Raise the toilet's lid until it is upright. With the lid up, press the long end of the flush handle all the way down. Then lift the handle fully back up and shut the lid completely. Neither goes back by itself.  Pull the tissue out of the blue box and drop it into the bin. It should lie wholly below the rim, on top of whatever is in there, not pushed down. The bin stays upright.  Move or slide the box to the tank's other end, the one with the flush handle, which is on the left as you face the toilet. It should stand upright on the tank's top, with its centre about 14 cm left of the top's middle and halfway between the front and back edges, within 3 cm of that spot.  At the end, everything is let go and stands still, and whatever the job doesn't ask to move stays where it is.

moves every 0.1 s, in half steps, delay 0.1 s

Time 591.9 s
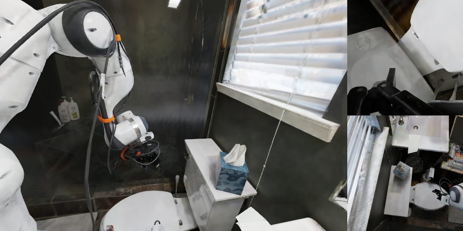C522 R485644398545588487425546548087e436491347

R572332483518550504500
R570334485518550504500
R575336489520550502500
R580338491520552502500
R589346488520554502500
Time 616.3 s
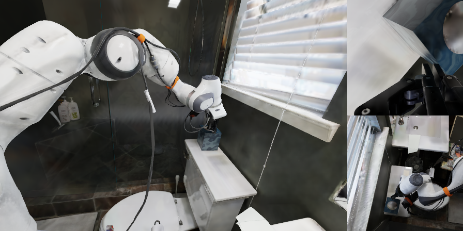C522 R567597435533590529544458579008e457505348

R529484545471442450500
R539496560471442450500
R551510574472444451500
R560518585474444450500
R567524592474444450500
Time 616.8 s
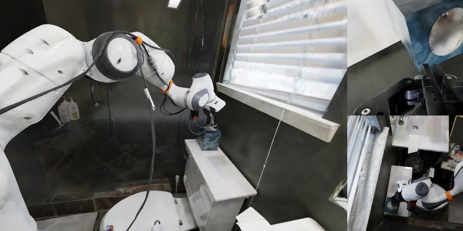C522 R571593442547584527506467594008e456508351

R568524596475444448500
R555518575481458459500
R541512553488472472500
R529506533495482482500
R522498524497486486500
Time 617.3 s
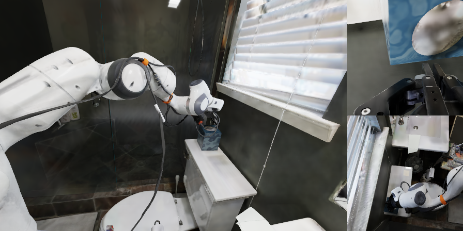C522 R577596453556577529479479596008e459521356

R517496517498490487500
R516498512498490490500
R513504510500492492500
R510506507501496496500
R504506504
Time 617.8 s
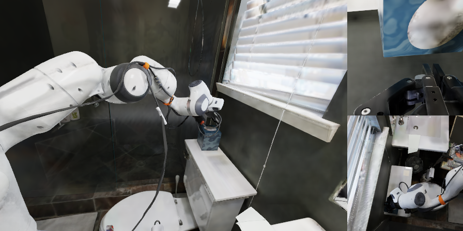C522 R580596455559575531474482595008e460524357

R500502503
hold
R496498501
R496498501
hold
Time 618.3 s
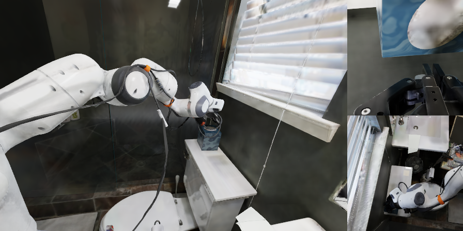C522 R580596456559574532473481594008e461525357

R497500497
R497500497
R497500497
R497500497
R497500497
R504512501499498501500
R510524504
R519534507
R524544512497496500500
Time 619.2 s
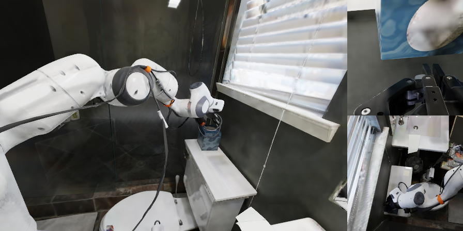C522 R580597456558574532473481594008e461526356

R511536508
R497526506
R483514503
R472508501
R463508498
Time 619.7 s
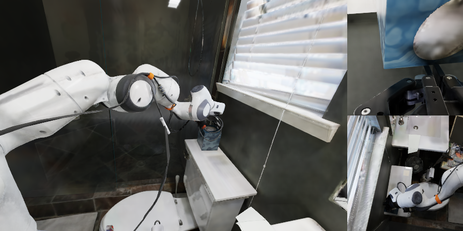C522 R582601456558575533472481594008e463530356

R456508491
R463506487
R471504484
R481504482
R487504482
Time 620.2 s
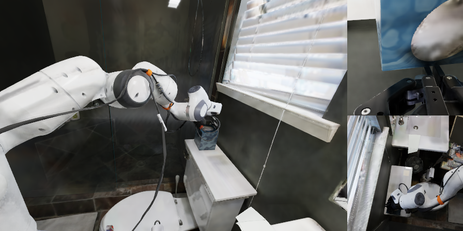C522 R578602457557574534469481593008e461527357

R490504485
R491504486
R491506489
R494506492
R497506494
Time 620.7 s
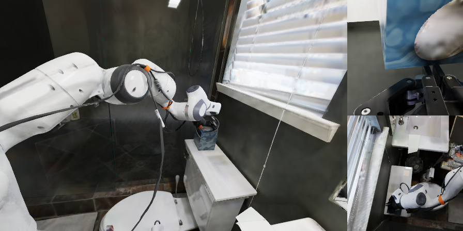C522 R576601456558574533470482594008e460525357

R499506499
R501506501
R501506501
R501504501
R503504503
R503504503
R503504503
R501504504
R503504503
R503504503
R499474499500500500540
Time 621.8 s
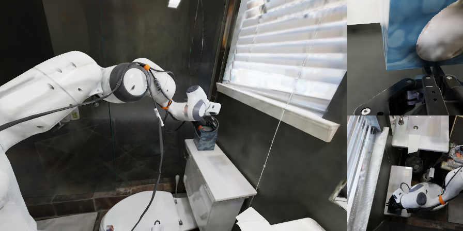C522 R576602455558575532471482594008e459523357

R496444496500500500540
R477418475500500500540
R454398453500500500540
R431392428499500501540
R411392411500500503540
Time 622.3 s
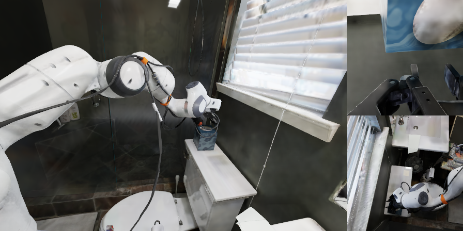C522 R575594453559574533471482594042e457517355

R398396399500500503540
R390402392501500504532
R411430414500500506522
R432456438500500506513
R457478461
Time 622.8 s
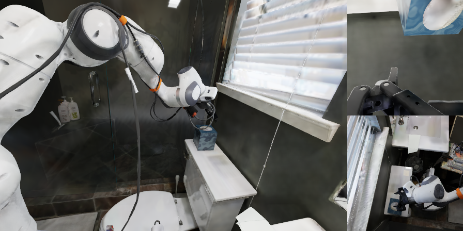C522 R563578441559574532471483594085e446496348

R476490476
R487492485
R493488490
R494486494
R496486496
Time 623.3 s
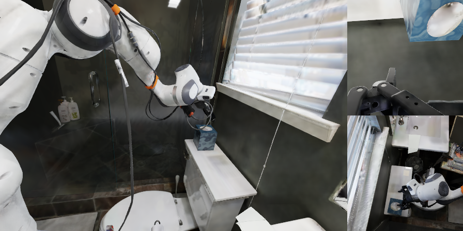C522 R559577437558575532471482594087e443492344

R496490499
R497494500
hold
hold
R504504501
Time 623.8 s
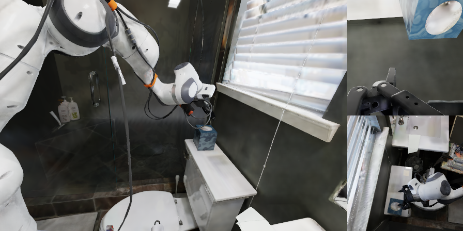C522 R558575437558575532471482594087e442490343

R504502501
R504502501
R504502501
R503502503
R503502503
R503502503
R503502503
R503502503
R503502503
R503502503
R503500503
R503500503
R503498503
R503498503
R504498501
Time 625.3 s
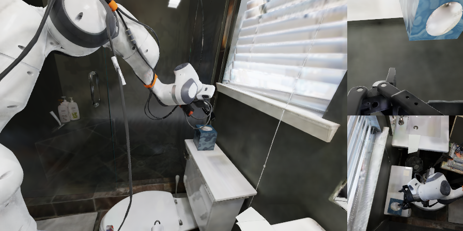C522 R558576437558575532471482594087e442490344

R504498501
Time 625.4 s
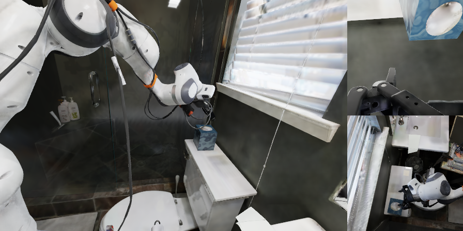C522 R558576437558575532471482594087e442490344

done
